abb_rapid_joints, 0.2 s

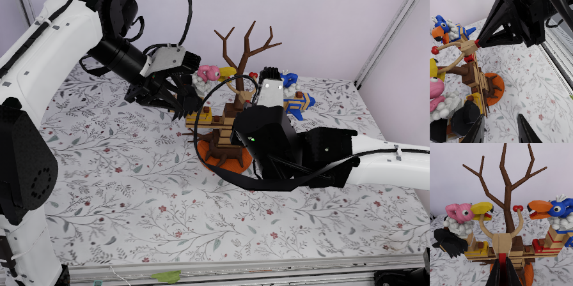R joints 74 117 103 -24 64 39, 308 28 281, 97 3 -26, 1 -100 -8, 7. L joints -16 105 110 -83 50 88, 310 171 294, -9 -78 -62, -94 27 -21, 36. Camera -122 206 699, 62 -18 -77, -10 -98 15
T_ROB_R: MoveAbsJ [73.5,116.6,103.0,-23.8,64.2,38.8], vmax, fine, tool0;
T_ROB_R: g_MoveTo 7.3;
T_ROB_L: MoveAbsJ [-16.4,104.9,109.7,-82.8,50.4,88.4], vmax, fine, tool0;
T_ROB_L: g_MoveTo 36.0;

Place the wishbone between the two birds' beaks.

T_ROB_R: MoveAbsJ [73.2,116.6,102.9,-24.0,64.6,38.9], vmax, fine, tool0;
T_ROB_R: g_MoveTo 0.0;
T_ROB_L: g_MoveTo 35.6;
